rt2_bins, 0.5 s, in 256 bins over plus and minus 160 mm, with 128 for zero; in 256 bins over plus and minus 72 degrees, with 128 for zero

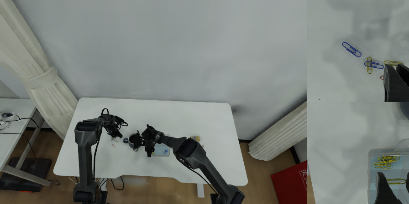R 290 56 85, 0 0 -100, 100 1 0, 31. L 382 297 48, -4 0 -100, -51 -86 2, 8. Camera -84 10 1135, 57 3 -82, 4 -100 -1

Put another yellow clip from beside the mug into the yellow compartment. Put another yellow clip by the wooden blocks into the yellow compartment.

0 132 129 111 127 128 128 137 128 128 128 128 128 128 255
